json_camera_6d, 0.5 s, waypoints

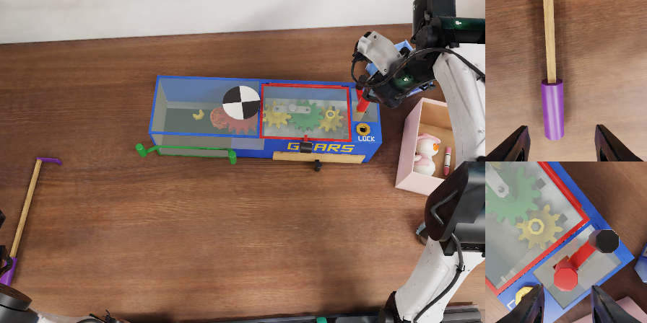R 260 -141 803, -26 12 96, 68 -68 27, 33. L -490 203 804, 5 28 96, 100 6 -7, 44. Camera 885, -1 -37 -93
{"right": {"position": [0.260, -0.141, 0.803], "rotation": [-0.687, -0.720, -0.092, 0.679, -0.682, 0.270], "gripper": 0.033}, "left": {"position": [-0.490, 0.203, 0.804], "rotation": [0.074, -0.959, 0.273, 0.996, 0.058, -0.068], "gripper": 0.044}}

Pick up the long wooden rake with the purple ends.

{"right": {"position": [0.260, -0.141, 0.804], "rotation": [-0.689, -0.718, -0.099, 0.676, -0.685, 0.272], "gripper": 0.033}, "left": {"position": [-0.501, 0.209, 0.804], "rotation": [0.078, -0.953, 0.292, 0.996, 0.064, -0.059], "gripper": 0.044}}
